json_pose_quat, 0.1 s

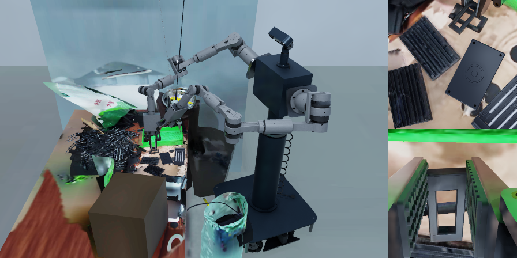R 602 -216 23, 7 25 -97, -97 26 -1, 21. L 560 -112 208, 35 -40 -85, -90 -41 -17, 79. Camera 946 1414 1274, -28 -78 -56, -94 34 0
{"right": {"position": [0.602, -0.216, 0.023], "rotation": [0.105, -0.603, 0.787, 0.077], "gripper": 0.021}, "left": {"position": [0.560, -0.112, 0.208], "rotation": [0.072, 0.796, -0.539, 0.266], "gripper": 0.079}}

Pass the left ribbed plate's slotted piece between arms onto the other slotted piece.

{"right": {"position": [0.603, -0.216, 0.024], "rotation": [0.105, -0.604, 0.787, 0.077], "gripper": 0.036}, "left": {"position": [0.560, -0.110, 0.203], "rotation": [0.069, 0.796, -0.540, 0.264], "gripper": 0.081}}
